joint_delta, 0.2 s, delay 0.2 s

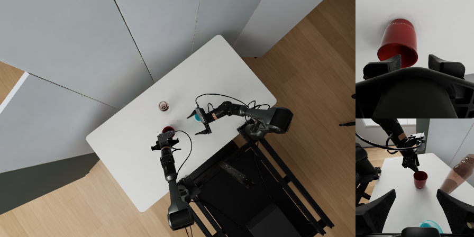R joints 26 95 -38 -80 -46 45, 266 -19 182, 22 86 -46, 97 -26 -1, 100. L joints -21 87 -44 0 22 1, 320 161 123, 44 -19 -88, 40 92 1, 46. Camera 294 74 1164, 6 -5 -100, -65 -76 0

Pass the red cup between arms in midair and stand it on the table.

L510556487499460500499
